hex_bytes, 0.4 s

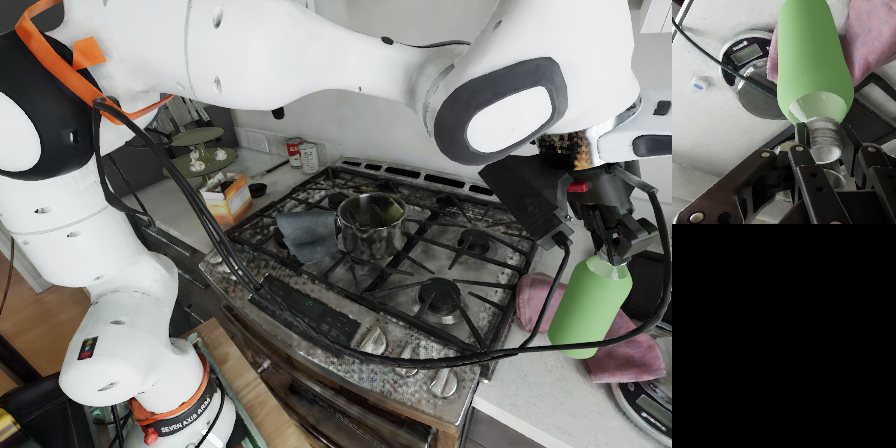R 329 303 336, 47 88 1, -1 -1 100, 26. Camera 583, -6 56 83, 99 10 0

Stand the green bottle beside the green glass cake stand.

7FA8017FB800800800FFF
